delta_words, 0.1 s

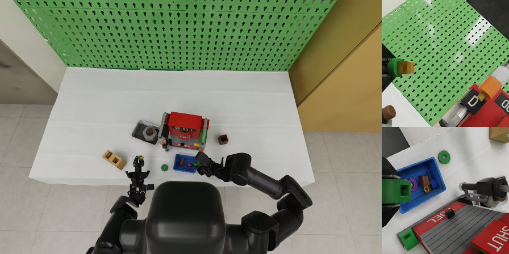R 63 1073 261, -47 80 37, 56 -5 83, 28. L -273 1061 292, -1 -25 97, 72 67 18, 11. Camera 1249, 2 91 42, 100 -2 0

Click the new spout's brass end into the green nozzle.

R away 1 tipaway 0 close 28 L right 31 up 7 away 1 tipaway 2 cw 1 tipleft 9 close 11
